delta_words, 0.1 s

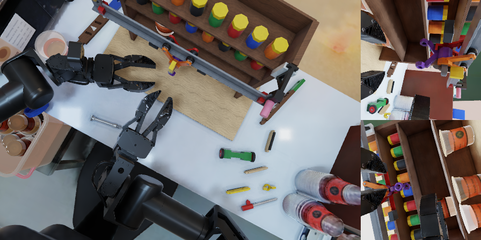R 8 585 106, 53 -6 85, -83 -26 50, 25. L -23 660 187, 100 6 -4, -3 -6 -100, 47. Camera 840, 9 99 9, 100 -9 0

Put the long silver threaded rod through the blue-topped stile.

R right 5 down 14 near 7 tipnear 5 tipleft 9 open 1 L left 11 down 16 near 8 tipaway 3 ccw 7 tipleft 5 open 1
